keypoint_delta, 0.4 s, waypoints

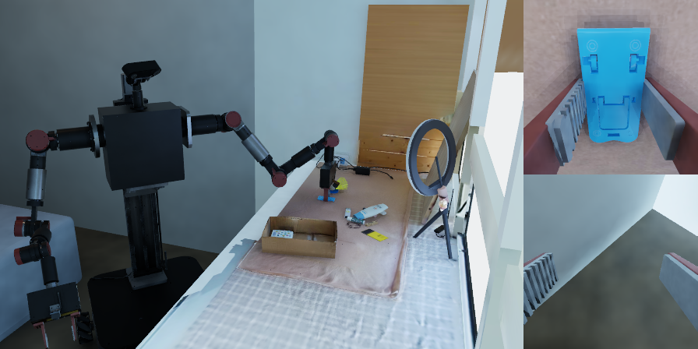R -599 934 1120, 33 68 -66, -90 3 -43, 70. L 301 829 1966, 0 100 0, -34 0 -94, 35. Base. Head 28 46. Camera 843, 0 34 94, 100 0 0

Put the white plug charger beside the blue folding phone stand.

R500500500500500500500500500 L500501499494500485505500517 B500500500
